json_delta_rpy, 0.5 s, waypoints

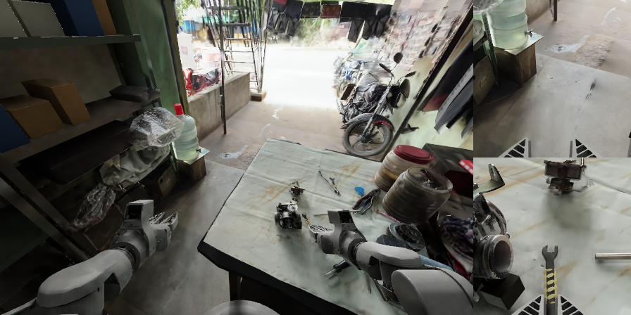R 426 -272 35, 71 6 -71, 9 -100 0, 7. L 398 242 157, 81 1 -59, 1 -100 0, 30. Base. Camera 53 26 649, 81 -1 -59, -1 -100 0

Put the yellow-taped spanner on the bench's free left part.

{"right": {"position": {"x": 7.7, "y": -1.4, "z": 82.5}, "rotation": {"roll": 0.5, "pitch": -7.5, "yaw": -2.9}, "grip": 0.00}, "left": {"position": {"x": -0.1, "y": 0.0, "z": 0.1}, "rotation": {"roll": 0.1, "pitch": 0.1, "yaw": 0.0}}}
